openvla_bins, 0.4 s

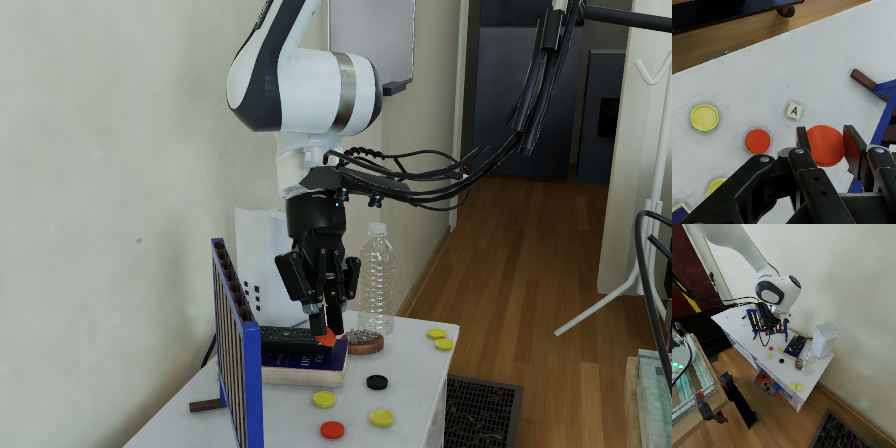R -11 125 819, 11 97 -22, -65 -9 -75, 30. Camera 524, 0 -95 -30

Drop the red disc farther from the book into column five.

106 98 116 151 84 158 1
